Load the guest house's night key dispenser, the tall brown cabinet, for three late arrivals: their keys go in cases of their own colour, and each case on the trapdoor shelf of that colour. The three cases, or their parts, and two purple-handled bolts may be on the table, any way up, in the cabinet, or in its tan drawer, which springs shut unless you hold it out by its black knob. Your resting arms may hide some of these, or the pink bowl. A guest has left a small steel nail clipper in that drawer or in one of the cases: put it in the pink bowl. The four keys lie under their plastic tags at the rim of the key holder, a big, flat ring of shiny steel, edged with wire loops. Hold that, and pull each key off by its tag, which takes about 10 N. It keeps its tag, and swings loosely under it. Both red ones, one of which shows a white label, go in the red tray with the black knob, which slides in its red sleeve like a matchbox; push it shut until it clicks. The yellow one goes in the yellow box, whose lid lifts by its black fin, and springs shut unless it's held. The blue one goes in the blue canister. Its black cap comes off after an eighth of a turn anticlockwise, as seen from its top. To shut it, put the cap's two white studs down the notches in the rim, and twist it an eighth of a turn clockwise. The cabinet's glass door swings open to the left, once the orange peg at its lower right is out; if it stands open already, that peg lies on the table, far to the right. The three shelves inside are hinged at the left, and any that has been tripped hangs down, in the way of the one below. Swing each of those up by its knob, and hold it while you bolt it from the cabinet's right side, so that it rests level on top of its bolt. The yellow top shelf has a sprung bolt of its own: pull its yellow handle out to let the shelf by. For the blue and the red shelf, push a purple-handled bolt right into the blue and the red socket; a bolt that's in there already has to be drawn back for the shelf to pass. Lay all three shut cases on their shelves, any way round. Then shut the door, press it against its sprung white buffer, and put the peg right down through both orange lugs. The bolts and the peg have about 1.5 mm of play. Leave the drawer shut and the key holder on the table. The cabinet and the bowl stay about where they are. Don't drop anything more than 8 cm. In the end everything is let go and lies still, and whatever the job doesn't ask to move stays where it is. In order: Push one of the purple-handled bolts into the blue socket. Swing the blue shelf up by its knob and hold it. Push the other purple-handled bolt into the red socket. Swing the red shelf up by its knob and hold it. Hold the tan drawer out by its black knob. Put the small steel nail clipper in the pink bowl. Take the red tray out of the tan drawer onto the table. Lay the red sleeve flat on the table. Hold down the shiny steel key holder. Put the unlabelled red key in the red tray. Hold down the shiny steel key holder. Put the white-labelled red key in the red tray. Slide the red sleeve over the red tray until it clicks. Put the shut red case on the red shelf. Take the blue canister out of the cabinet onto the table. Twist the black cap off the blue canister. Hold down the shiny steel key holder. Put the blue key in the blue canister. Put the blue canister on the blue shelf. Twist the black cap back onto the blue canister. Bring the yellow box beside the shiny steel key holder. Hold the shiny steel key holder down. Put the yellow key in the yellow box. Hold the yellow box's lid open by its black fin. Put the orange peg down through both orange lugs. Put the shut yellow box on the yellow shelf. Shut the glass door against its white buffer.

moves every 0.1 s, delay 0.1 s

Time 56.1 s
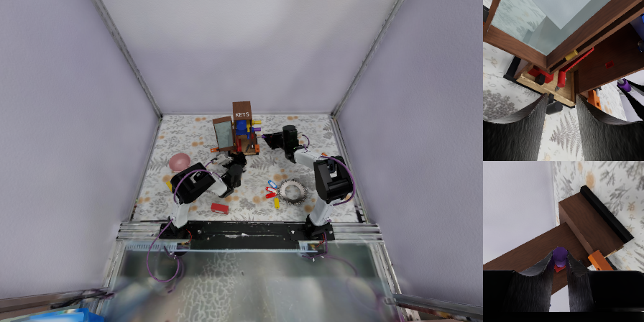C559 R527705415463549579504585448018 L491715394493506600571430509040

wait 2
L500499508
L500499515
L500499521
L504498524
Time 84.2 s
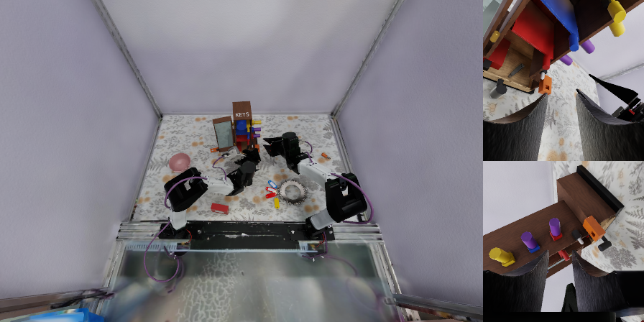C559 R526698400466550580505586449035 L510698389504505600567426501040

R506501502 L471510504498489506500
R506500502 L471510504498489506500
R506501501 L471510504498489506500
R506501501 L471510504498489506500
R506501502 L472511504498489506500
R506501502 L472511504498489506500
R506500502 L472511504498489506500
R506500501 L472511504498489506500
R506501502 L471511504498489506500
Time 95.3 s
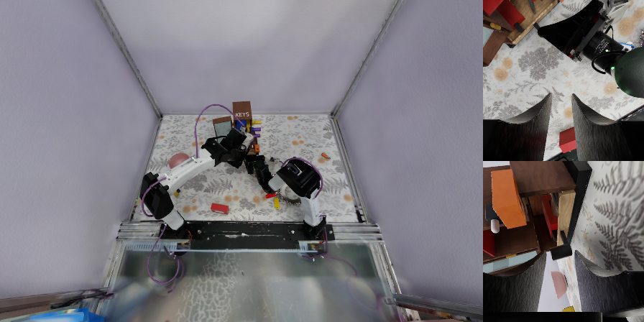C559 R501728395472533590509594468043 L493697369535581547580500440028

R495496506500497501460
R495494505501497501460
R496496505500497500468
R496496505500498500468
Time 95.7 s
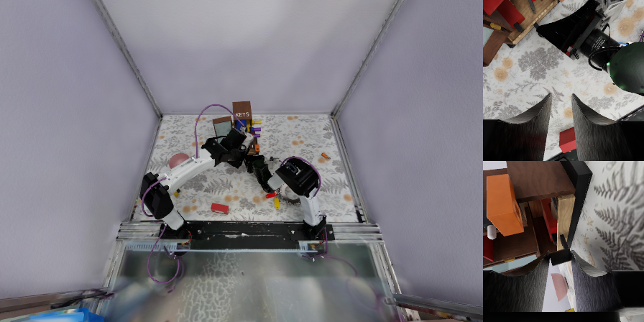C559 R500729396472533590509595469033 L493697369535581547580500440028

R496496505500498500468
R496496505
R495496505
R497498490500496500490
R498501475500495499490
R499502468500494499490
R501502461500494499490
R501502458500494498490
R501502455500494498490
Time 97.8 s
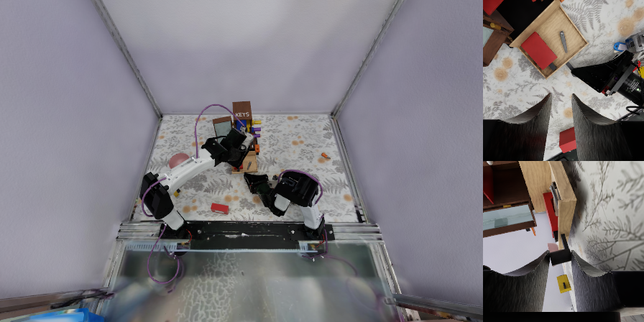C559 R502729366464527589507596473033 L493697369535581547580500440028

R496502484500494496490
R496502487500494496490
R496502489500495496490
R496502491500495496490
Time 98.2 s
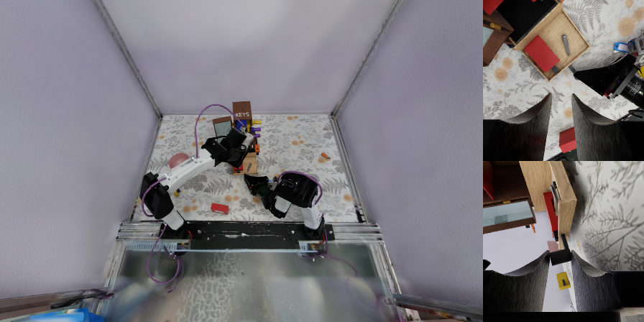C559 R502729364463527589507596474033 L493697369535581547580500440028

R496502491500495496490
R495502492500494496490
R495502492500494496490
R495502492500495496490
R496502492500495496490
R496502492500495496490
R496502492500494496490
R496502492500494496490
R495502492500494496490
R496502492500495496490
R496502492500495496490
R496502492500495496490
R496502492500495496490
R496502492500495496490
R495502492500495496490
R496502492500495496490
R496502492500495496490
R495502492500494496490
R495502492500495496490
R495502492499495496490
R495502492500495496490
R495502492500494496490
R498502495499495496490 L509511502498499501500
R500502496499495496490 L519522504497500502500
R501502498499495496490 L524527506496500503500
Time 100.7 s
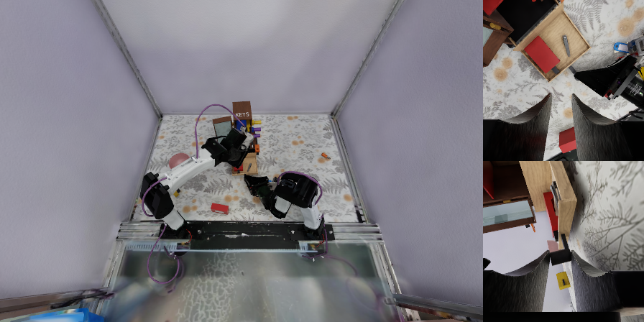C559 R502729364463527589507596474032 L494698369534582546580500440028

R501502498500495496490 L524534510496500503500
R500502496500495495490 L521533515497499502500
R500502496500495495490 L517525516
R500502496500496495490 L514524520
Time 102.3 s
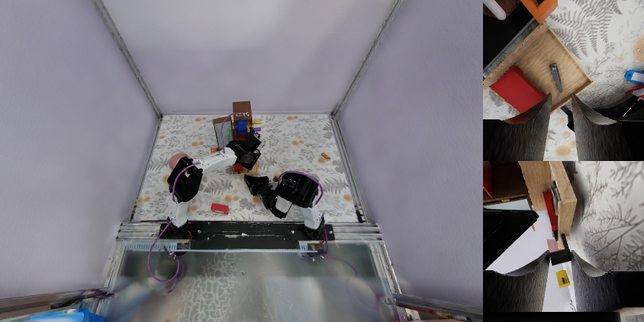C559 R502729364462527588507596473033 L507723378531586541580499440028

R499502497500497496490 L495507506
R499502497500497496490 L495507505
R499502497500497496490 L494507504
R499502497501497496490 L494507503
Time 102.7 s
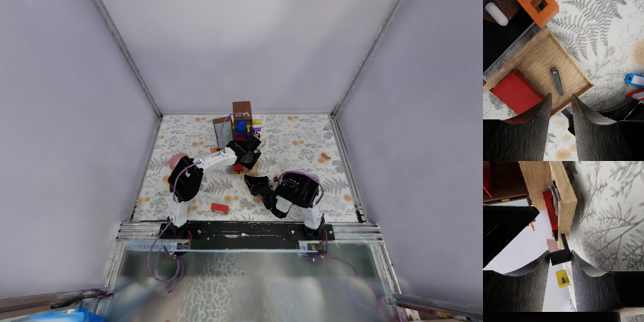C559 R502729364462528588507596473033 L507723380531585541581499441028

R499502497501497496490 L495507501
R499502497501497496490 L495507500
R499502497501497496490 L495507500
R499502497501497496490 L495507500
R499502497500497496490 L495507500
R499502497500498496490 L495507500
R499502498500498497490 L495507500
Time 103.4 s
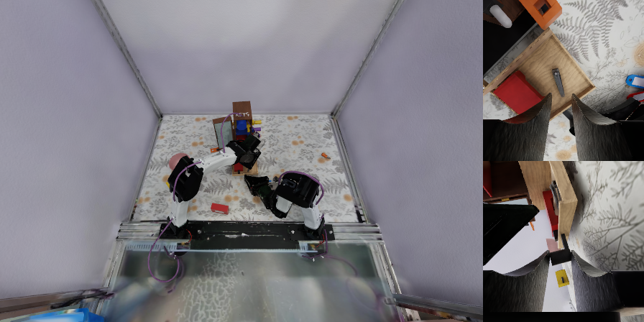C559 R503729364461528588508596473033 L507723380532585542581499441028

R499502499500499497490 L495507500
R499502499 L495507500
R499502499 L495506499
R499502499 L497504499
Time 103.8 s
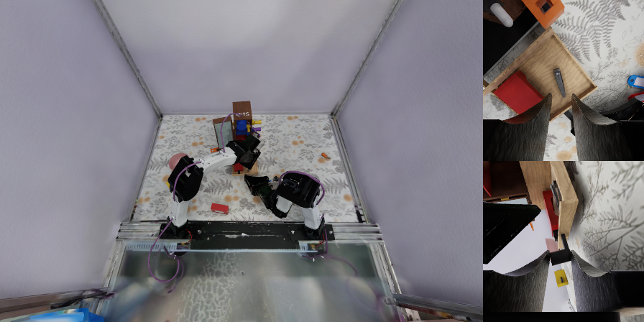C559 R503729364461528588509596474033 L506724380531585542581499441028

R499502499 L498502499
R499502499 L498502499
R499502499 L498502499
R499502499 L499502499
R499502498 L498502499
R499502499 L498502499
R499502499 L498502499
R499502499 L498502499
R499502499 L498502499
R499502499 L499502499
R499502499
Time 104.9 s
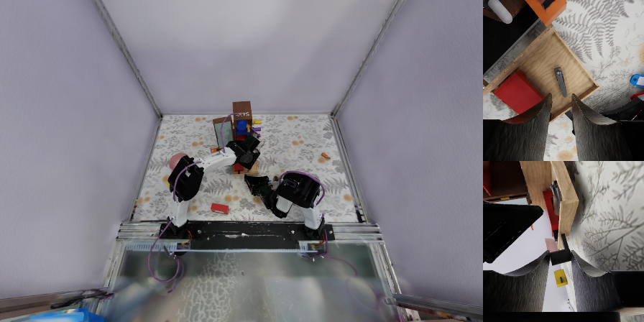C559 R503729364461528588510596474033 L506725380531586541581499441028

R499502499
R499502499
R499502499
R499502499
R499502499
R499502499
R499502499 L502505503500499501500
R499502499 L504509505500497501500
R499502499 L504509506
R499502499 L504506505
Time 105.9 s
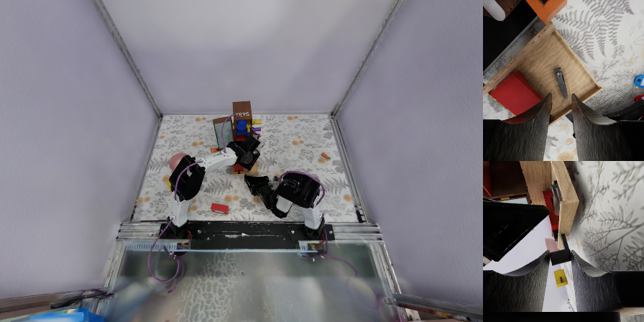C559 R503729364461528588510596474033 L506728380529587540581500441028

R499502499 L505500505502498498500
R499502499 L505498505503498497500
R499502499 L504499504502498498500
R499502499 L502503502
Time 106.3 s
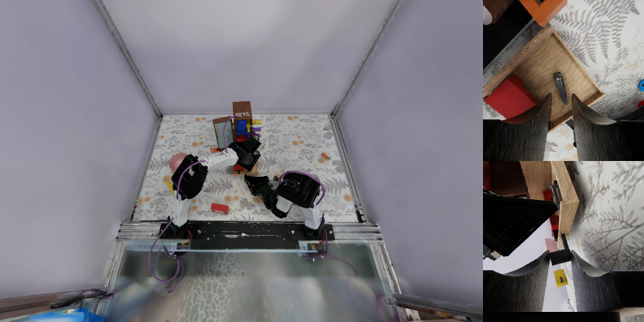C559 R503729364461528588510596474033 L506730381529587540581500441028

R499502499 L501505502
R499502499 L501508501
R499502499 L500506501
R499502499 L501503500
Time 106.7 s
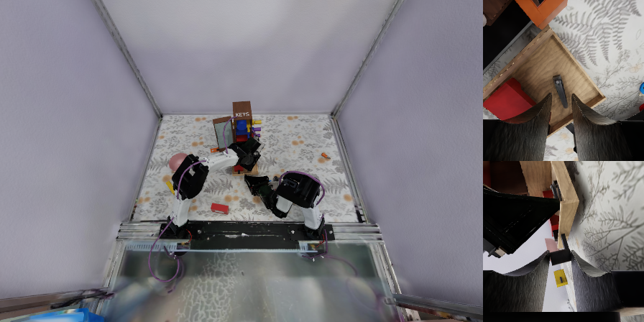C559 R503729364461528588510596474033 L507732381530587540581500441028

R499502499 L501501501
R499502499
R499502499
R499502499
R499502499
R499502499
R499502499 L501501501501498500472
R499502499 L501501501501498500472
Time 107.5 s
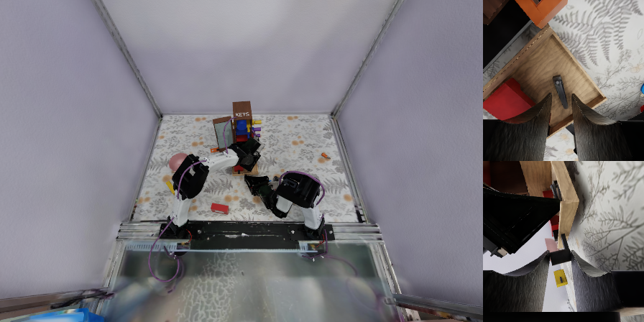C559 R503729364461528588510596474033 L507732381530587540581500441023

R499502499 L501501500500498500483
R499502499 L499502499500498500491
R499502499 L499501499500498500491
R499502499 L499501499500498500491
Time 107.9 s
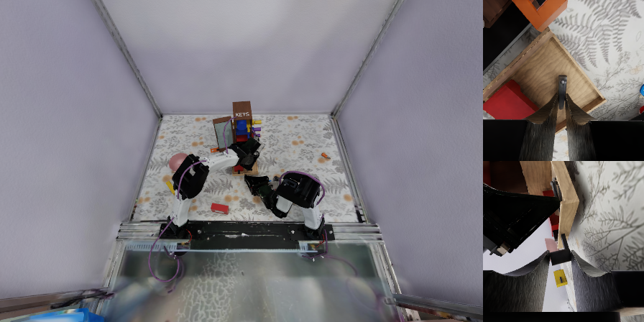C559 R503729364461528588510596474033 L507732382530586541581499441010

R499502499
R499502499 L499501499
R499502499 L502486496501498499491
R499502499 L506470493502499498491
R499502499 L505451485
R499502499 L504432477
R499502499 L493433472501499501491
R499502499 L484441470500500502491
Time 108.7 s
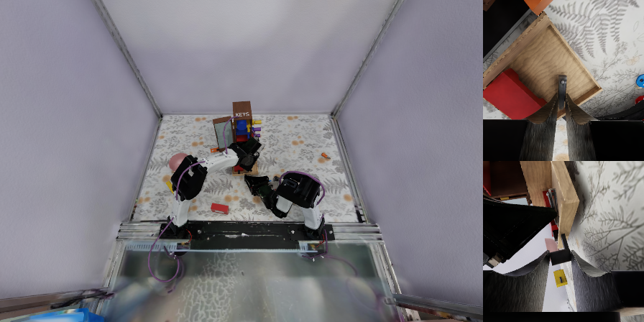C559 R503729364461528588510596474033 L506727377528588539581500441010

R499502499 L471459467498500506491
R499502499 L470476472496499507491
R499502499 L463486471495499509491
R499502499 L459486472495499508491
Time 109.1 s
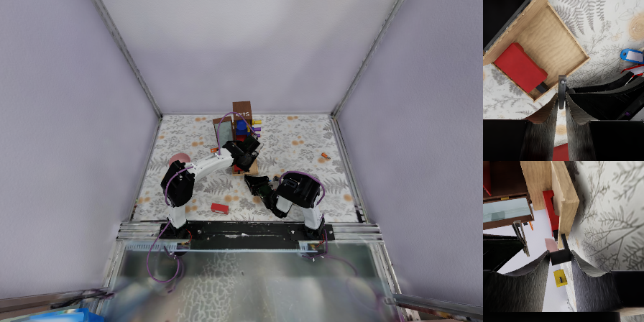C559 R503729364461528588510596474033 L502717370527589537580501441010

R499502499 L456483473496499507491
R499502499 L453479478498500505491
R499502499 L451479482499501503491
R499502499 L452484483499502503491
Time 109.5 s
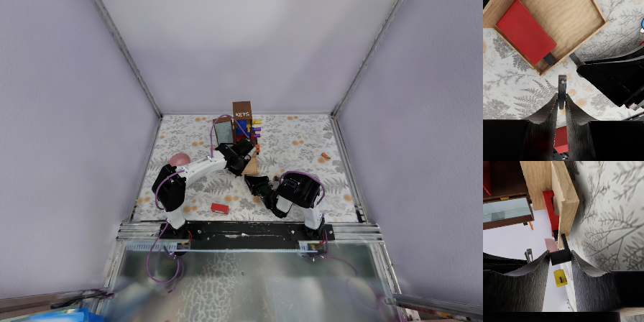C559 R503729364461528588510596474033 L490715363520592533581503442010

R499502499 L451488485499502503491
R499502499 L453491488499503502491
R499502499 L453492489499503501491
R499502499 L453493491499504500491
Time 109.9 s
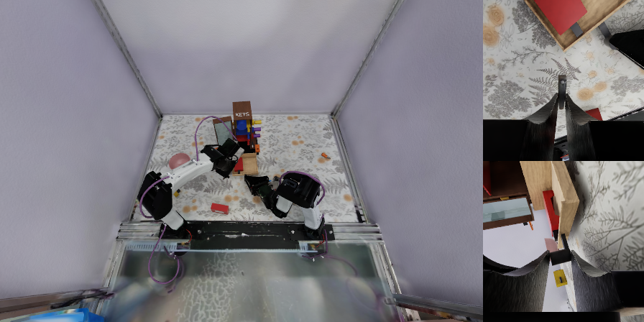C559 R503729364461528588510596474033 L475714360517593532582505443010

R499502499 L454493491499504500491
R499502499 L455494492499505500491
R499502499 L456495496499505500491
R499502499 L456495500499506500491
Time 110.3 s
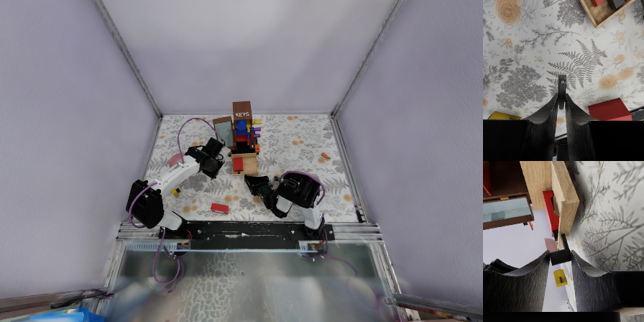C559 R503729364461528588510596474033 L460715359516593532583504445010

R499502499 L460496503499506499491
R499502499 L464494509500507499491
R499502499 L467493514500507499491
R499502499 L468492519500508498491
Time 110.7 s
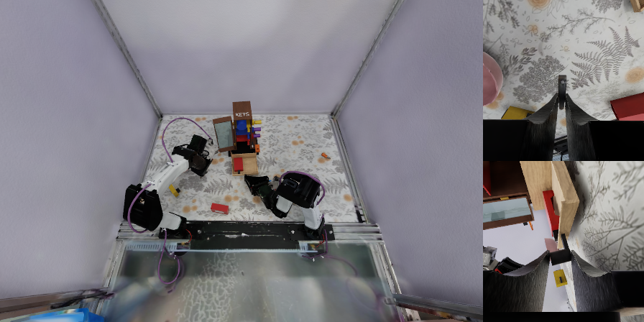C559 R503729364461528588510596474033 L446715363516594531584504445010

R499502499 L480492515500507498491
R499502499 L480492519500507498491
R499502499 L479492521501507498491
R499502499 L471492526501506498491
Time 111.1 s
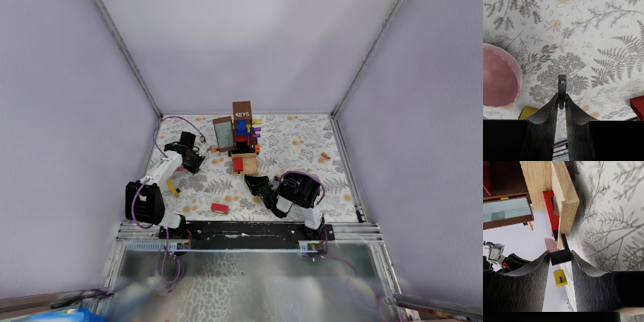C559 R503729364461528588510596474033 L437716367516594530583503444010

R499502499 L466494528500505498491
R499502499 L468494528500507498491
R499502499 L472493526500507497491
R499502499 L482492518501507497491
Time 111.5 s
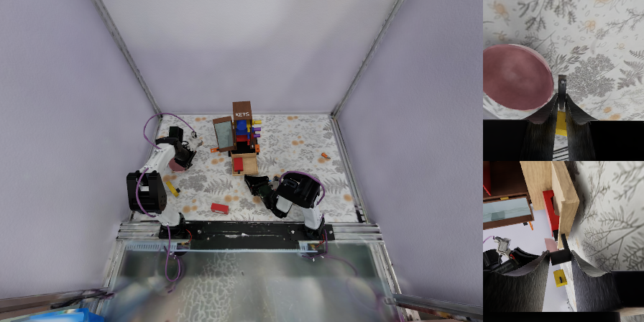C559 R503729364461528588510596474033 L424718376516594529583502444010

R499502499 L487491514501506497491
R499502499 L490490512501506497491
R499502499 L490490514501505497491
R499502499 L490490513500504497491
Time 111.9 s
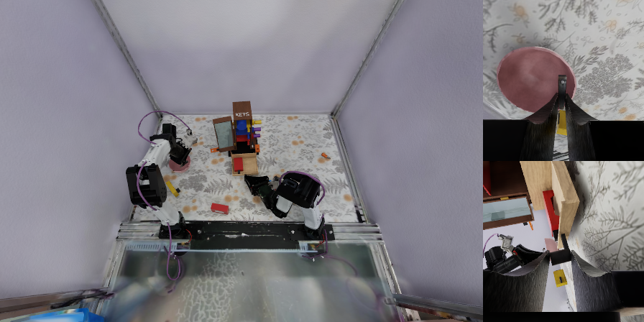C559 R503729364461528588510596474033 L418719380518594528582502442010

R499502499 L493491509500504497491
R499502499 L496490507500504497491
R499502499 L497490506500504497491
R499502499 L497490506500503497491
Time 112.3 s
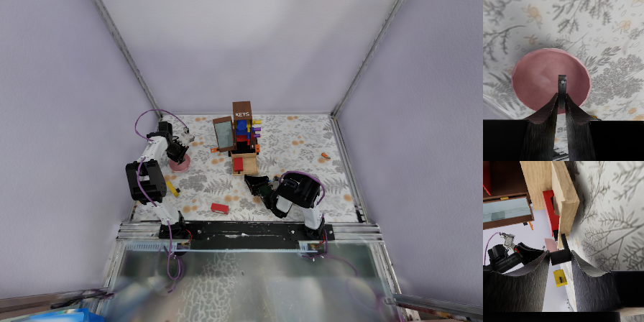C559 R503729364461528588510596474033 L414719383518594528581502441010

R499502499 L497490507500503497491
R499502499 L497491506500503497491
R499502499 L499490504500503497491
R499502499 L502490502501503497491
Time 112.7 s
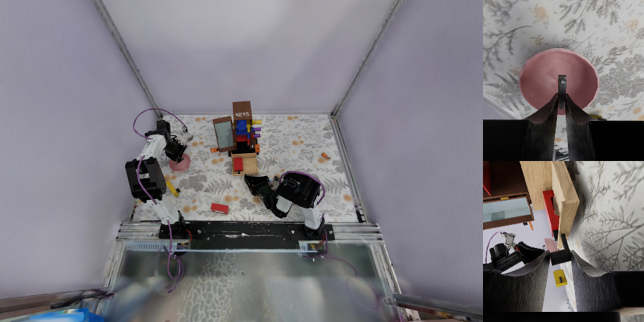C559 R503729364461528588510596474033 L412720385518594527581501441010

R499502499 L504489501501502497491
R499502499 L505489501501502497491
R499502499 L505489501501502497491
R499502499 L505489501501502497491
R499502499 L505489501501502497491
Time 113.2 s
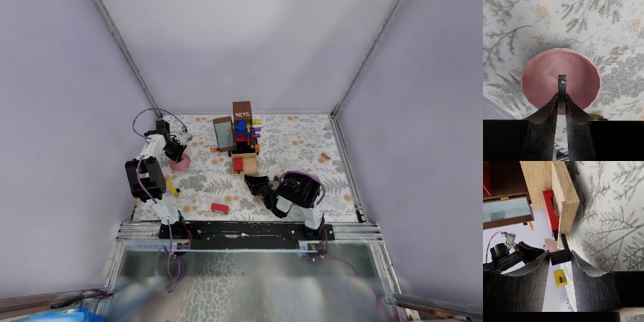C559 R503729364461528588510596474033 L411720385519594527580501441010

R499502499 L504490502
R499502499 L502492501
R499502499 L501495500
R499502499 L500497499
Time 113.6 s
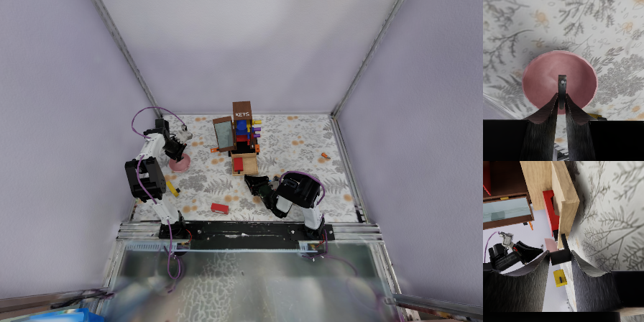C559 R503729364461528588510596474033 L412718386521594527580500440010

R499502499 L500497499
R499502499 L500497500
R499502499 L500497500
R499502499 L500497500
R499502499 L499497500
R499502499 L500497500
R499502499 L500497500
R499502499 L500497500
R499502499 L499497500
R499502499 L500497500
R499502499 L500497500
R499502499 L500497501
R499502499 L499497501
R499502499 L499497501
R499502499 L498512499500500500491
R499502499 L497527497499500500491
R499502499 L497531497
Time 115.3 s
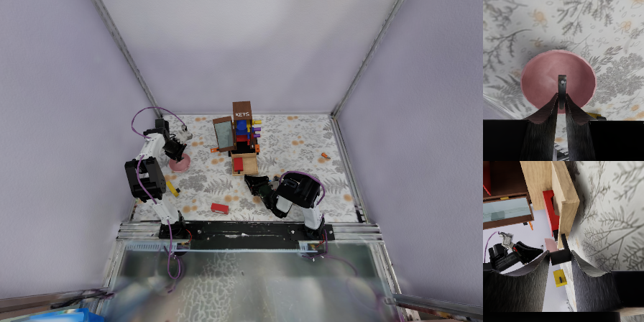C559 R503729364461528588510596474033 L412718386522594527579499439010

R499502499 L497538496
R499502499 L496539500
R499502499 L497537503
R499502499 L497535502
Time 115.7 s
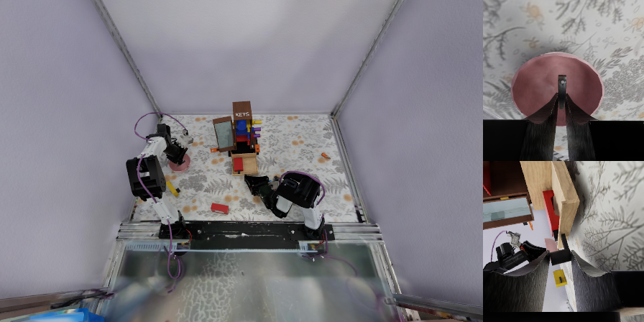C559 R503729364461528588510596474033 L412726385522594526580498439010

R499502499 L499525502
R499502499 L499516501
R499502499 L499510500
R499502499 L500509498
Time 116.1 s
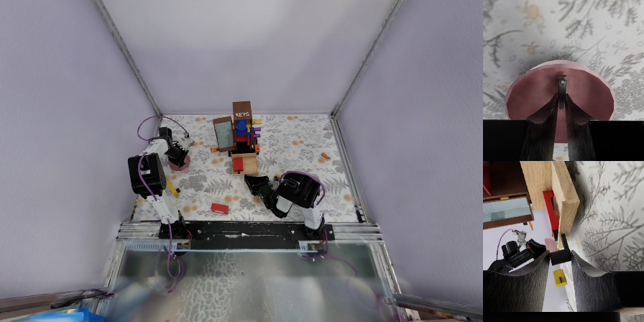C559 R503729364461528588510596474033 L411732386521594527580499439010

R499502499 L500510496499500500519
R499502499 L500510496499500500519
R499502499 L500510495499500500517
R499502499 L500510495
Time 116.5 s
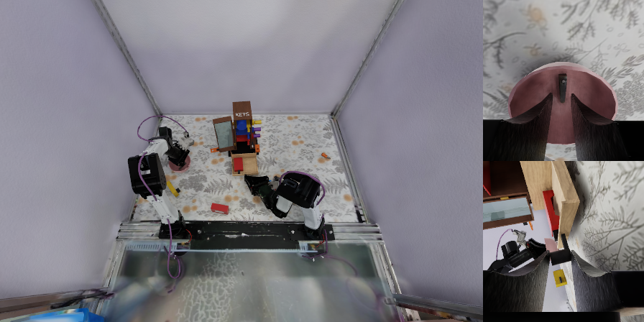C559 R503729364461528588511596474033 L411731386521594528579500439027

R499502499 L500510494
R499502499 L500510494
R499502499 L500510494
R499502499 L500510494
R499502499 L500509494
R499502499 L500485498500500500500
R499502499 L499459502502500501500
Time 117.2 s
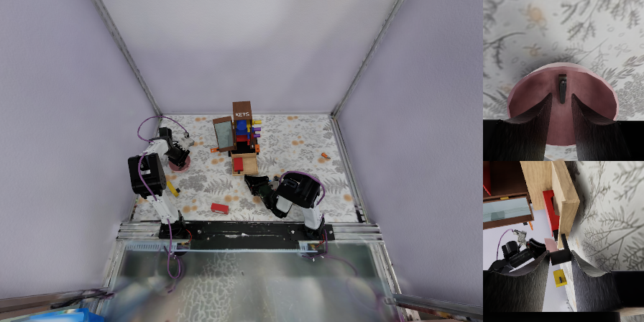C559 R503729364461528588511596474033 L411732386521594528579500439027

R499502499 L499439503
R499502499 L499426503503500501500
R499502499 L513445490505496498535
R499502499 L527471475505493495535
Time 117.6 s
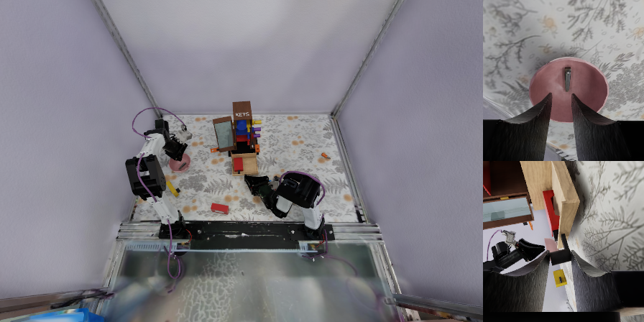C559 R503729364461528588511596474033 L411718390521593531579503439032

R499502499 L537494466504490493525
R499502499 L544500469508487492500
R499502499 L546496481513485491500
R499502499 L536493491515485492500
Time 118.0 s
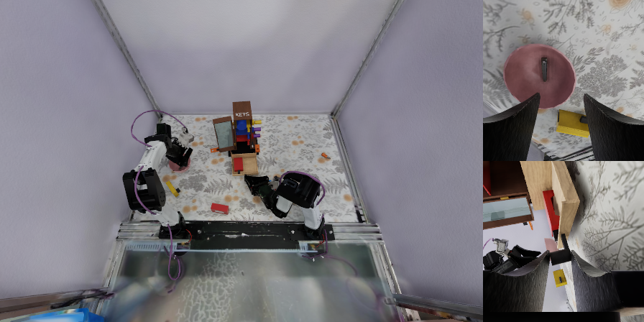C559 R503729364461528588511596474033 L420715378523591535584501445062

R499502499 L534488495517483492500
R499502499 L535489496518482492500
R499502499 L530493494515483493500
R499502499 L533492496515482494500
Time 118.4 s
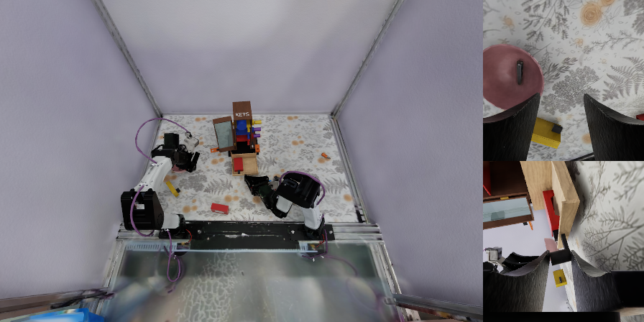C559 R503729364461528588511596474033 L432714372525584549589500454062

R499502499 L534492502515480494500
R499502499 L530495503513481495500
R499502499 L533496507511481496500
R499502499 L533496513511479496500
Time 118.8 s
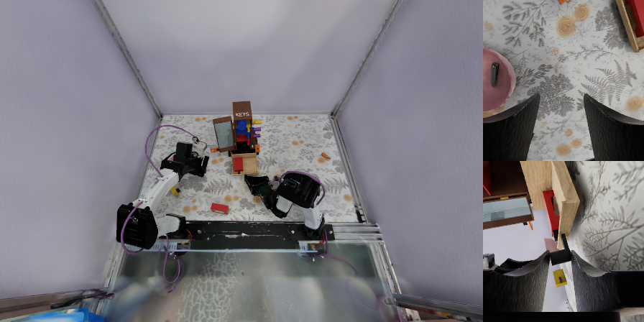C559 R503729364461528588511596474033 L445713369524577558593500462062

R499502499 L533497517510479497500
R499502499 L536500519508480497500
R499502499 L534500522507479497500
R499502499 L536494527508479497500
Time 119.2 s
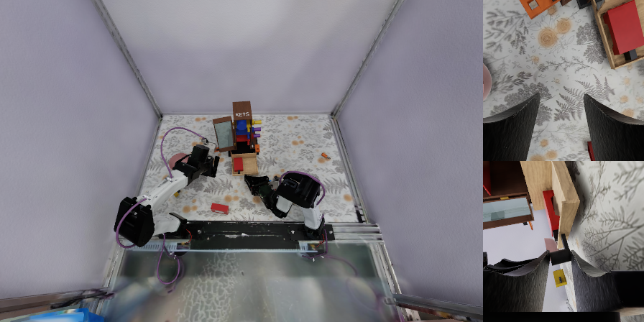C559 R503729364461528588511596474033 L457715369519576563596500472062

R499502499 L531485529511482496500
R499502499 L534485528511483496500
R499502499 L534490525509482497500
R499502499 L539496524508481499500
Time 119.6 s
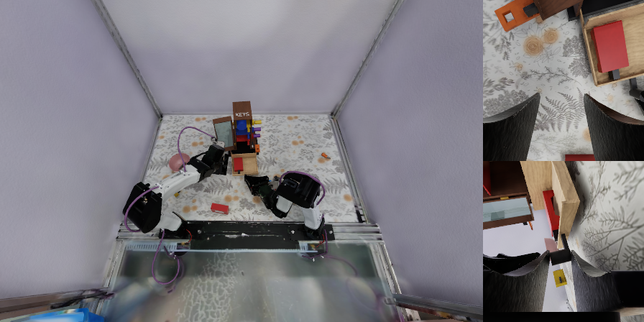C559 R503729364461528588511596474033 L468716373512575565598500482062

R499502499 L530496518507485499500
R499502499 L527496516507485499500
R499502499 L523495516506484499500
R499502499 L526495519506484499500
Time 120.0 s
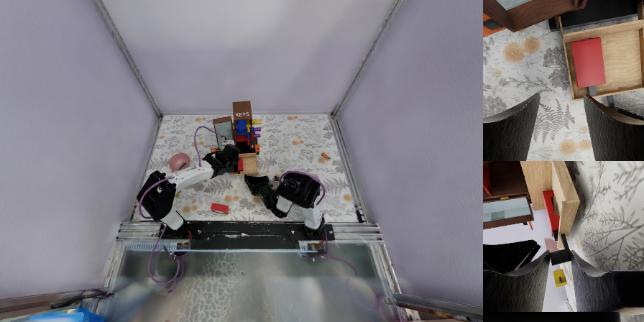C559 R503729364461528588511596474033 L479718377506574567600500491062

R499502499 L526497515506487500500
R499502499 L516497509505489501500
R499502499 L509500508505490501500
R499502499 L505501508506491501500
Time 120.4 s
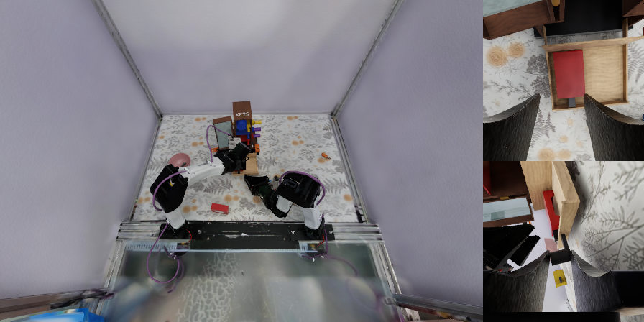C559 R503729364461528588511596474033 L488720380502574568600499498062

R499502499 L504503509506491501500
R499502499 L505503508506492501500
R499502499 L506501509506493501500
R499502499 L507499509507494500500
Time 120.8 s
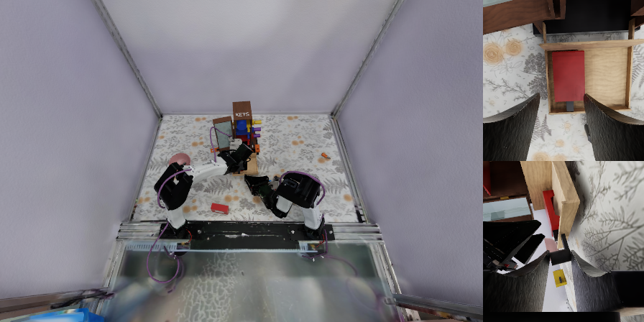C559 R503729364461528588511596474033 L488723380498574567600500502062

R499502499 L507498510507494500500
R499502499 L507497510507494500500
R499502499 L506495510507495500500
R499502499 L506492510508495499500
